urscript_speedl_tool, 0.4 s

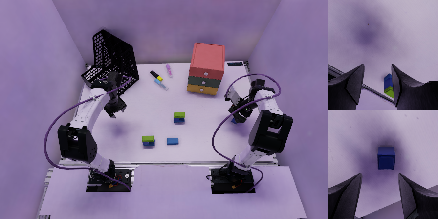R 385 879 479, -27 95 19, 59 1 81, 59. L -261 803 469, -22 95 23, 74 1 67, 44. Camera 952, -2 86 52, 100 2 0

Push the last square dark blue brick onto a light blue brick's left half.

speedl(in_tool([-0.008, 0.009, 0.003, 0.00, 0.00, 0.01]), a=5) # right
rq_move(72) # right
speedl(in_tool([0.000, 0.000, 0.000, 0.00, 0.00, 0.00]), a=5) # left
rq_move(120) # left
